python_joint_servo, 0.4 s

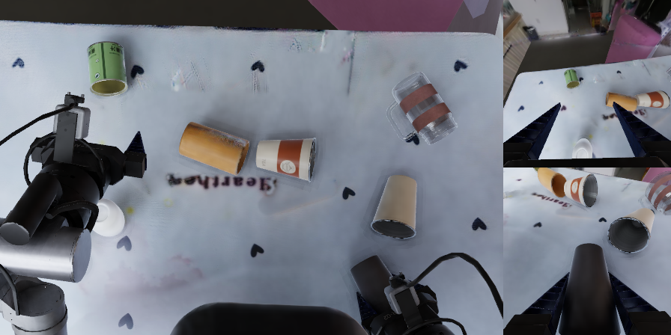R joints 19 -66 40 -118 45 14 -8, 236 -236 29, 67 38 -64, 50 -87 0, 69. L joints -9 9 8 -136 14 83 92, 445 230 239, 81 -10 -58, -12 -99 -1, 103. Camera 118 -13 1130, 29 1 -96, 3 -100 0
right.servo_j([0.327, -1.152, 0.703, -2.058, 0.791, 0.252, -0.134])
right.gripper.move(0.069)
left.servo_j([-0.158, 0.163, 0.141, -2.382, 0.243, 1.452, 1.597])
left.gripper.move(0.103)

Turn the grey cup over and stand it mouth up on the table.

right.servo_j([0.329, -1.163, 0.707, -2.077, 0.782, 0.272, -0.135])
right.gripper.move(0.029)
